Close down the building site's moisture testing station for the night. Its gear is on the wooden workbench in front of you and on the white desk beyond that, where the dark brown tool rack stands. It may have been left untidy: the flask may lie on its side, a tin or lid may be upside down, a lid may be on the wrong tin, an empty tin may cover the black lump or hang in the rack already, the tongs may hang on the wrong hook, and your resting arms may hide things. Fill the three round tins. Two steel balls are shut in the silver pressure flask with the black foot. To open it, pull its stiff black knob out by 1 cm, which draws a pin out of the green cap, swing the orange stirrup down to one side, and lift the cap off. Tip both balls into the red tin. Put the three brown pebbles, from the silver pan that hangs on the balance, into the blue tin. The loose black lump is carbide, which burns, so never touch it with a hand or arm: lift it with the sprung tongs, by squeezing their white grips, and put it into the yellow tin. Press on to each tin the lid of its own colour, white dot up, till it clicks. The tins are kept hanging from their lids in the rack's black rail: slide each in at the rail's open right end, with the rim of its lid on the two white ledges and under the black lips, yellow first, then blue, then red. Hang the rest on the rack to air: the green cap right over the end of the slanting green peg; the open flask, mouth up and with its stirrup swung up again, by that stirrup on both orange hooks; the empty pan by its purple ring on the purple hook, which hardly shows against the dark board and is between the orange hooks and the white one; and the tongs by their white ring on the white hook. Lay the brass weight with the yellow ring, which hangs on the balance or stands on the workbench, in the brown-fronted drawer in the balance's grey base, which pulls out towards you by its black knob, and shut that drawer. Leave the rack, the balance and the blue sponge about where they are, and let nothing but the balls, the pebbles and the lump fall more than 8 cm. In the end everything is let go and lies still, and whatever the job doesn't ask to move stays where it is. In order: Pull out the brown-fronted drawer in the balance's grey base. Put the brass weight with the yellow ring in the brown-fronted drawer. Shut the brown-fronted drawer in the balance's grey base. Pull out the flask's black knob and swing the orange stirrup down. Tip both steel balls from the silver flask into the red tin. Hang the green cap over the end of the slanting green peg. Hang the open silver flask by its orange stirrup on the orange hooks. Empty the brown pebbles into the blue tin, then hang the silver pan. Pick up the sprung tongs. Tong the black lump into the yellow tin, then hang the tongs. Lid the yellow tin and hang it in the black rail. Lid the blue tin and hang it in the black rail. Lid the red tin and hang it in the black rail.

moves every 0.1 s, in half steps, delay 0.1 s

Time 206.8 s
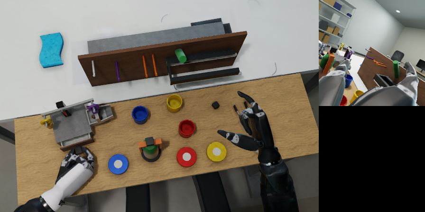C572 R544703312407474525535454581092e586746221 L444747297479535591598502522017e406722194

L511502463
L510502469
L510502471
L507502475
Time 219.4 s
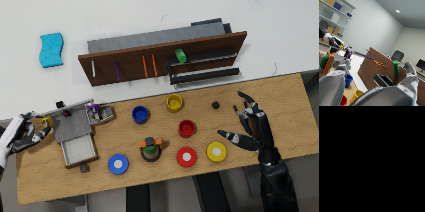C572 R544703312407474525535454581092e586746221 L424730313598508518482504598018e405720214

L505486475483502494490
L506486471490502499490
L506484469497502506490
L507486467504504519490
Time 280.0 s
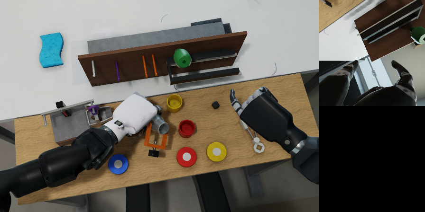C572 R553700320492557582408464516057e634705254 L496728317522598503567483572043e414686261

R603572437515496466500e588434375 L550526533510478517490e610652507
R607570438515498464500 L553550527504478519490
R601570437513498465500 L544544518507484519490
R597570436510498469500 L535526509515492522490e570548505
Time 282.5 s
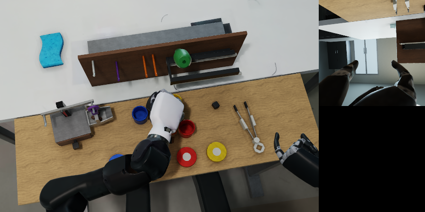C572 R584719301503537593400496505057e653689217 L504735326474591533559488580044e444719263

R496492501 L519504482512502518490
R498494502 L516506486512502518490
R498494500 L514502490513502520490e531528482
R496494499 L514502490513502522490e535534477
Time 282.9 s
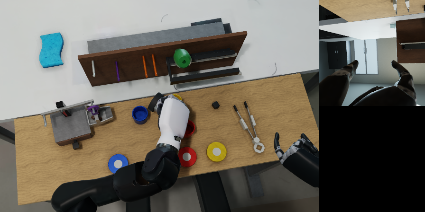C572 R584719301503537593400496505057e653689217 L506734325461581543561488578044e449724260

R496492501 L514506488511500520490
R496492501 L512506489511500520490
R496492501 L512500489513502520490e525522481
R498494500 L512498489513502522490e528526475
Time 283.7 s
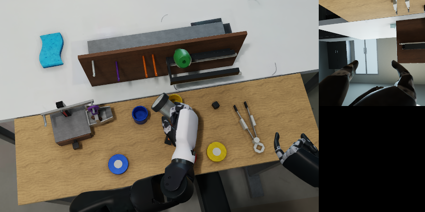C572 R584719301503537593400496505057e653689217 L509731322440555558564489576044e458731255

R498494500 L516506486512502518490
R498494500 L514506488511502520490
R496492501 L515502490513502522490
R496492501 L515502490513502522490e514510488
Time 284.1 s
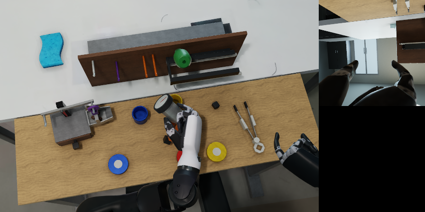C572 R584719301503537593400496505057e653689217 L511730321433539563565490575044e462734252

R496492501 L513502492508502515490e512510487
R496494499 L511506493503502508490
R498494500 L505506495
R498494502 L505504497
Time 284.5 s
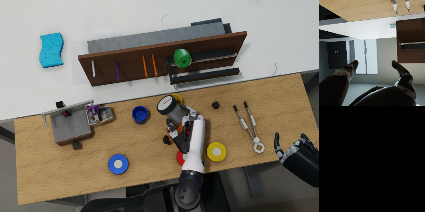C572 R584719301503537593400496505057e653689217 L512730320430529565566492575044e463735251

R496492501 L502504498
R496492501 L502504498
R496494499 L502502498
R498494500 L502502498
R498494502 L504502499
R496492501 L502504498
R496492501 L502502498
R496494499 L502502498
R498494500 L504502499
R498492502 L504502499
R496492501 L502502498
R496492501 L502504498
R496494501 L502504498
R496494499 L502502498
R498494500 L502502498
R498494500 L502502498
R496492501 L502502498
R496492501 L500504500497500495490
R496492501 L498504502491500489490
R496494499 L491502507483500476490
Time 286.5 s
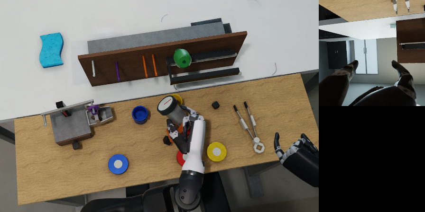C572 R584719301503537593400496505057e653689217 L512730319431531565566493574044e463735250

R496494499 L486498512476500467490
R498494500 L482494514475500462490
R500494502 L480494515475498460490
R500494502 L480492513473498460490
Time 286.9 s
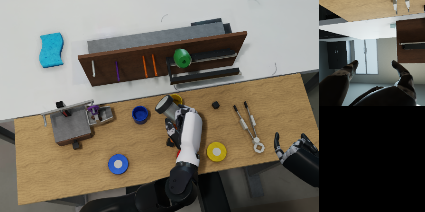C572 R584719301503537593400496505057e653689217 L511732321442558557565491575044e463735251

R498494502 L482492514473498460490
R498494502 L484490514475496460490
R498496500 L484492512473496460490
R498496500 L486492510473498460490
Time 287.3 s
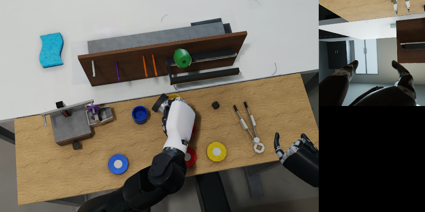C572 R584719301503537593400496505057e653688217 L508733323464585539562490578044e461734252

R498494502 L484490512473496460490
R498494502 L478490499475492458490e473490508
R498496502 L474488486477490459490e468496498
L466486465481486461490
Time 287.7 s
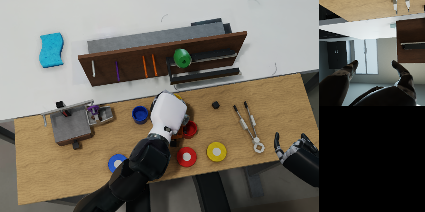C572 R584719301503537593400496505057e653688217 L507732322488596523558488581044e459733252

R498496500 L465484449483482459490
R498494500 L475496448482482455490
R498494500 L479506459482482455490e486528454
R482494498504496503500 L482514469480482455490e492526455
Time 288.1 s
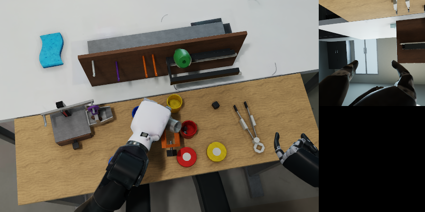C572 R584719301503537593400496505057e653689217 L501730314514598511545484588044e456737246

R467492493505492505500 L485516478482482457490
R431486485509482507484 L486514482482480455490
R404484479513476510484 L491514479482480455490
R384478476516472514494 L491516479482480455490
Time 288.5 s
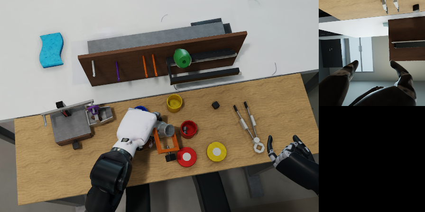C572 R576719299496534594400495497050e651693219 L498733310542591502528485595044e457742238

R378472477518470517500 L493516479482482453490
R376472479518470517500 L493516479482482453490e551524448
R378470479518472515500 L491516479480480455490e559522450
R378478479514478514500 L495520477480482457490
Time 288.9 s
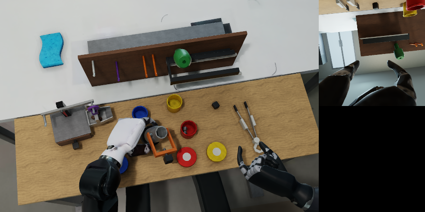C572 R555718293476524594403491478046e644707225 L496735306568574500512489599044e462746229

R376484477510482514500 L497522479481484459490
R376490477508486513500 L496530485488490472490
R376490477509490511500e411568561 L497536492492494485490
R376492475507492511500e407558564 L501532496495498493490e519504476
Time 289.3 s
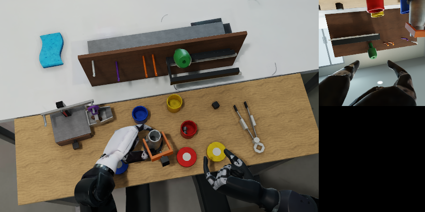C572 R533720287465519592406489466046e630722233 L495740303582557500502498600044e469749221

R379484482509490511500 L503522496e516504484
R394490490507492511500 L504508499
R407504489503494508500 L502502498
R438508496501496506500e452512538
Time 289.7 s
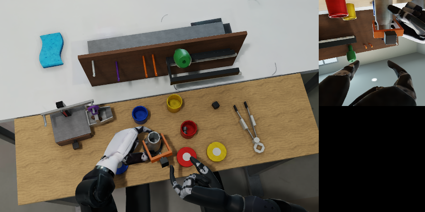C572 R513721283460514590409487461046e615731241 L495743302583556500501499600044e471749219

R464508501e480494540
R490494513
R499492510
R499494504
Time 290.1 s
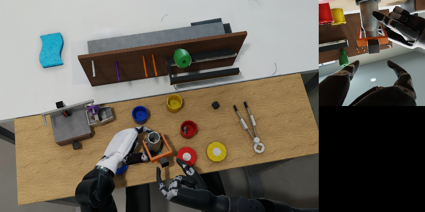C572 R506724283458514590410485460046e609733245 L495743302583556499501499600044e471749219

R500496502
R500496502
R500496502
R500496502
R500496500
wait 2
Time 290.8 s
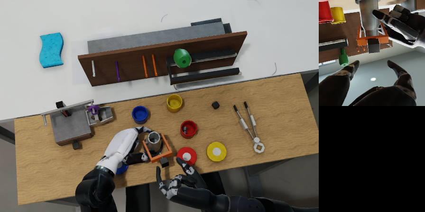C572 R506723283458513590410486460046e609733245 L495743302583555499501499600044e471749219

hold
R495510505
R491520509
R489526509
R490514503
R492510503e496494516
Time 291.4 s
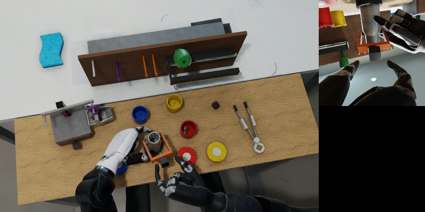C572 R505726285459513590409486461046e608733246 L495743302583555499501499600044e471749219

R492510501e496494518
R495510509502502500500
R494510511
R493514507
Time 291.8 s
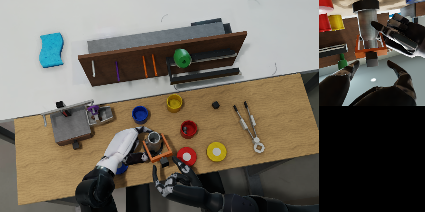C572 R503729285458513590409485460046e608733247 L495743302583555499501499600044e471749219

R491510505
R494506499500500500460e497498508
R496500497500500500460e499496508
R500496502502500500485
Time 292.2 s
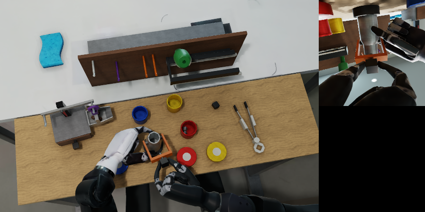C572 R502731286459513590409485461019e607733247 L495743302583555499501499600044e471749219

R500498502502500500485
R500498502500500500485
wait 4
R498494502496500497490
R497488506492500497490
R494478511485500494490
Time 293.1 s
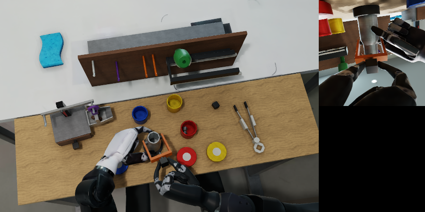C572 R502731286459515590409486461019e606732249 L495743302583555499501499600044e471749219

R492468517479500491490
R489460523477498491490e483456582
R486456528479500491490e479442594
R485452538483498490490
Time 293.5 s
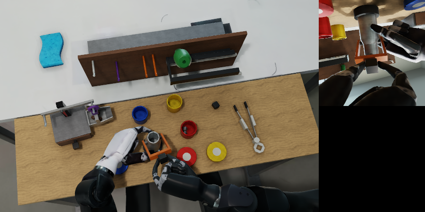C572 R501727288461536585408484464019e604728259 L495743303583555500501499600044e471749219

R482454542483498490490
R482458544483500492490 L506500497
R484462546487502492490e479422580 L509500495
R486466543495504495490e486422571 L511500493
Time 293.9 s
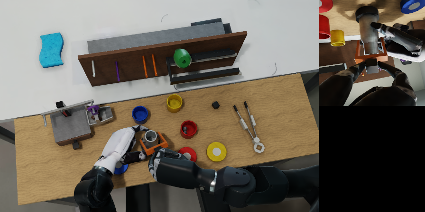C572 R499723292463557574408486465019e600717273 L493743304583556503498499600044e471749219

R490466547496504497490 L515500494
R492470545496504497490 L517500492500506498490
R492474545498506500490e491448537 L519500491500506498490
R492476543498506500490e493446535 L519498491500508498490
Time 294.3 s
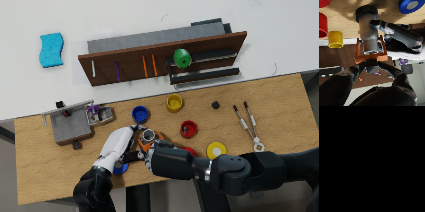C572 R497722294464563569408487464019e598708281 L492743304583556504496498600044e471749219

R496478542498508500490 L522498489500508498490
R496480542498508500490 L522500489498508498490
R496482542496508499490 L522498489498508498490
R497486536500508500490e496470518 L522498489500508498490
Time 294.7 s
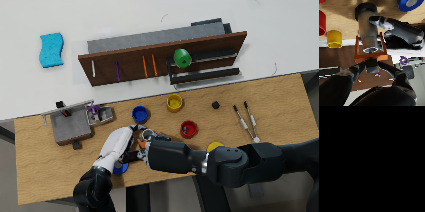C572 R496720297465568565407487465019e597702286 L492743304583556504496498600044e471749219

R500488530504506501490e498476512 L522498489500508498490
R502490527504506501490 L522498489498508498490
R503492525504506503490 L522498489498508498490
R503494523504506503490 L520500489500508500490
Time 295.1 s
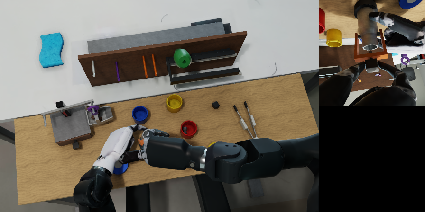C572 R495719298466568565407487465019e596698287 L492743304583556504496498600044e471749219

R503494521504506501490 L520498489500508500490
R503494521504506501490 L520498489500508498490
R503494521502506502490 L520500489498508498490
R504494519502506502490 L519500491498508498490
R504494519502506502490 L519498491500508498490
R504494519502506500490 L519498491500508498490
R504494519502506500490 L519498491498508498490
R504494519504506503490 L517498490498508498490
R502496518502506502490 L517498490498506498490
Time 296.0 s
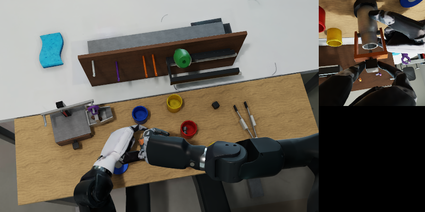C572 R495719299466568565407487465019e596698287 L492743304583556504497498600044e471749219

R502496516502506502490 L517500490500506498490
R502496516502506502490 L517500490500506498490
R502496516 L517498490500506498490
R502496516502506502490 L517498490498506498490
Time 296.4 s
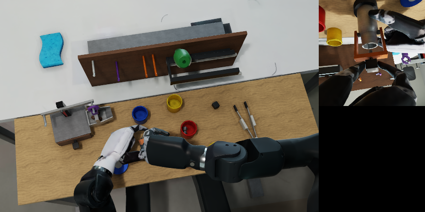C572 R495719299466568565407487465019e596698287 L492743304583556504497498600044e471749219

R502496516 L517498492498506498490
R502496516 L517500492498506498490
R502496514 L515500492500506500490
R502496512 L515498492500506498490
R502498512 L515498492498506498490
R503498510 L515498492498506498490
R503498510 L515500492498506498490
R503498510 L515500492500506500490
R503498510 L515498492500506498490
R503498510 L515498492500506498490
R503498510 L513498492500506498490
R503498508 L515498492500506498490
R503498508 L513498492500506498490
R503498508 L513498492
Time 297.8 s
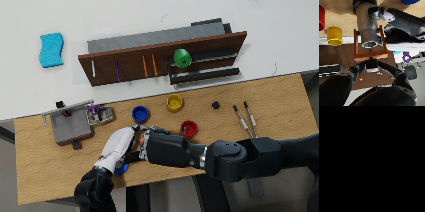C572 R495719300467567566407487467019e596698287 L493743304583555503498498600044e471749219

R503498508 L513500492498506498490
R503498508 L513498492
R503498508 L513498492
R503498508 L513500492
R503498508 L513500492
R501498508 L513498492
R501498506 L513498492
R503498506 L513500492
R503498506 L513498492500506500526
R501498506 L513500492500506500526
R501498506 L513500492500506498516
L505500497500502498505
R499500496 L505500497
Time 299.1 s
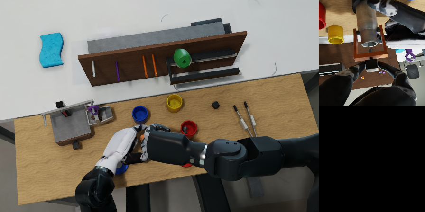C572 R496718302468567567406487469019e596698287 L494743303583555501500498600060e471749219

R499500496 L505500497
R501500496 L505500497
R501500496 L499494496
R499500494 L493488493
R499500496 L477474491
L463460489
R500504498e501484506 L446448495502502498500
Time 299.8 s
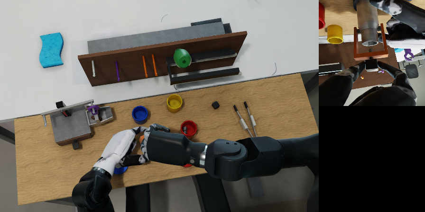C572 R495718301467567567406486468019e596698288 L492740300584554498502500600061e468749220

R503504496e503482508 L436446499503504496500
R503502496 L441462506502500498500
R501498492 L436468510501502496500
R498494488 L430464507499508490500e403478517
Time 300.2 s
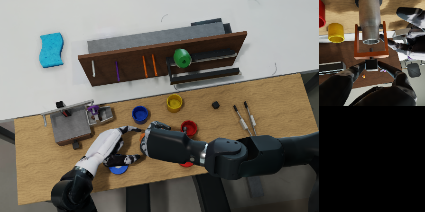C572 R496718303469566568406486470019e597696288 L485732299586550494508499600061e459747224

R498494486 L414466513499506492500
R496484485498494500490 L407466514499502496500
R496474485498494500490 L414462511499504494500e402462509
R496466485500494500490 L416464507499506492500e405460503
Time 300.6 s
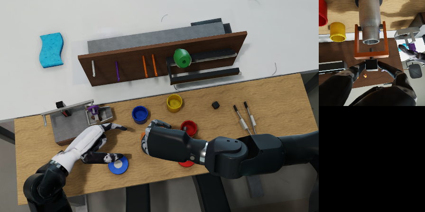C572 R496717304470567568405487471019e597695289 L474725298590542485517499598061e443743226

R494466485500494500490 L414474494499502496500
R494466483500492500490 L418476481498500498500
R494468483500492500490 L429478474498500498500e428468466
R496476485500494498490 L432486467498498500500e428470450
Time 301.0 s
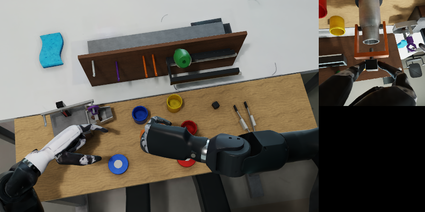C572 R496711304470567568405486471019e596691290 L462718295591536479524498597061e429737224

R496484483500494498490 L429494456498496502500
R496488481500492500490 L434496451498496502500
R496492483500492500490 L453498471e452474449
R498498484 L459498476500496500500e449468447
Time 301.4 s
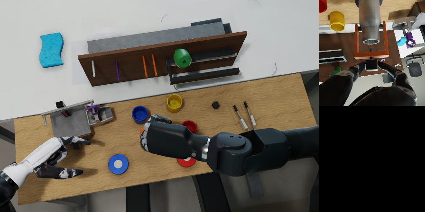C572 R496708304470566568405487471019e596689291 L452716287591534477525497597061e419733216

R496498483498494500490 L458502470
R496500483 L455502472495496503500
R496500483498494498490e497488504 L463498479e463468459
R496500483498494498490e497488504 L468496484e461464458
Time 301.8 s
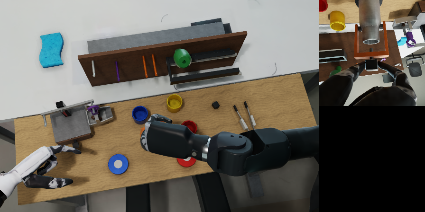C572 R496708304470567568405487471019e596688291 L447715281591533476526497596061e412729208

R496498483 L471502488497496504500
R496498483 L477502491
R496500483 L481500493e472468472
R496500483 L481498493e466462467
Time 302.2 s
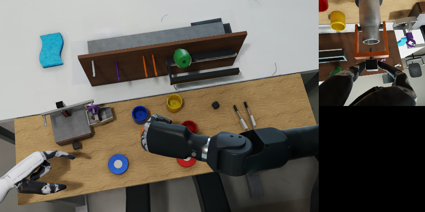C572 R496708304470567568405488471019e596687292 L444714278591533476527498596061e408724202

R496500483 L475504491
R496500483 L479502491498498502500
R496500483 L484498496e477468479
R498500488 L488498500e478470483
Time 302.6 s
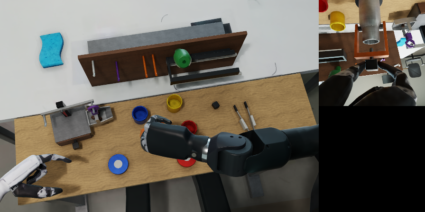C572 R496707303470567568405488470019e596687292 L442714276591532475527497596061e404720198

R497500492 L488504502499496506500
R499500496 L489502505
R499502496 L491500505
R499502496 L491500505
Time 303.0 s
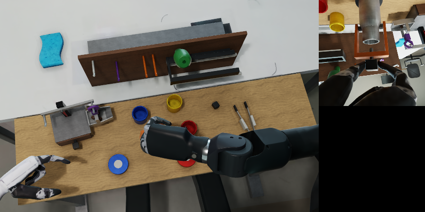C572 R496707303469567568406488469019e596687292 L441714275591533475527498596061e401717196

R499502496 L491500505
R499502496 L493500505
R499502496 L493500505
L493500505
L491500505
L491498505
L493498505
L495498503
R500494514502504500490 L494498503
R500488528504506499490 L494498503
R501480553506512497490 L494500503
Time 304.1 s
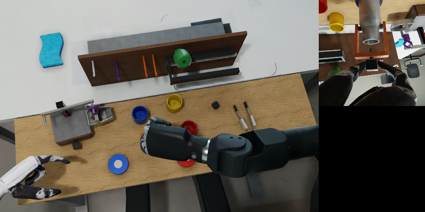C572 R496707303469567568406488469019e596686292 L441714275591533475527498596061e402717196

R503470571507518495490 L495500503
R501468567507518495490 L495498503
R499476566509516495490 L493498505
R497488564509514495490 L493498505
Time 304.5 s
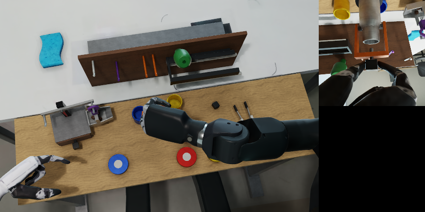C572 R497704315479566572403492479019e594682294 L441714275591533475527498596061e402717196

R498494558506514497490 L495498503
R497494540505510497490 L495498503
R496498532504506499490 L493498505
R496502530504504499490 L493498505
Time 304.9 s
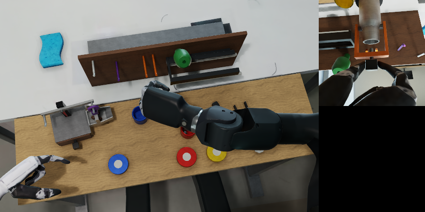C572 R497704325486564576401495487019e591681295 L441714275591533475527498596061e402717196

R498506528504504499490 L495498503
R499504524 L495498503
R497502520502504498490e494488503 L493498505
R497502520e491486505 L493498505
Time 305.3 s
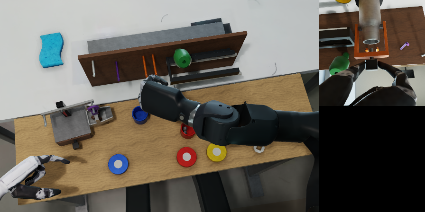C572 R496705329488563577401496488019e590681295 L441714275591533475527498596061e402717196

R496492516 L495498503
R496488516 L495498503
R496494516 L494498503
R498496516 L493498505
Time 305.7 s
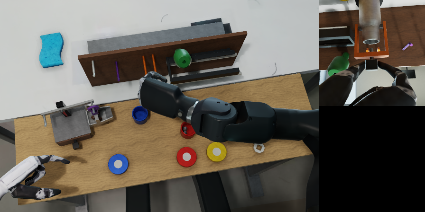C572 R496706331490563577401497489019e589679295 L441714275591533475527498596061e402717196

R497496508 L495498503
R497496504 L495498503
R498496502 L495498505
R500496502 L493498505
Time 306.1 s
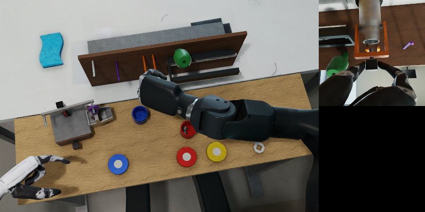C572 R496706333490563577401497490019e589679295 L441714275591533475527498596061e402717196

R499496504 L494498503
R499496504 L495498503
R499496504 L495498503
R500496502 L493498505
R500496502 L493498505
R500496502 L495498503
R499496504 L495498503
R499496504 L495498503
L493498505
L493498505
L495498503
R499500504 L495498503
R499502506502502500490 L495498503
R496506512504502501490 L493498505
R496512518 L493498505
R495514524502502502490 L495498503
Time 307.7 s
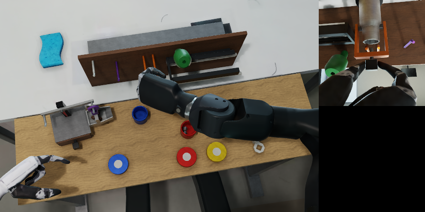C572 R495706334490561579401497490019e588679296 L441714275591533475527498596062e402717196

R496512528 L495498503
R496508532 L493498505
R496504532 L493498505
R497500522 L495498503
